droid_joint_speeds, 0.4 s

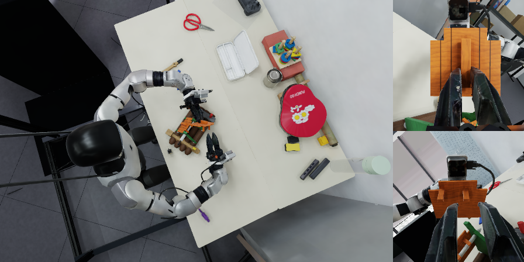R joints -56 -45 48 35 91 17 70, 347 -51 187, 16 96 23, 81 1 -59, 22. L joints -66 50 -54 30 -86 29 -67, 331 26 185, 1 -100 0, -81 -1 59, 9. Camera 240 -160 1040, 7 17 -98, 93 -37 0

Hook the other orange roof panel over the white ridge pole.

[-0.04, 0.06, -0.01, -0.06, 0.01, 0.01, -0.13, 0.75, 0.00, 0.00, 0.00, 0.00, 0.00, 0.00, 0.00, 1.00]
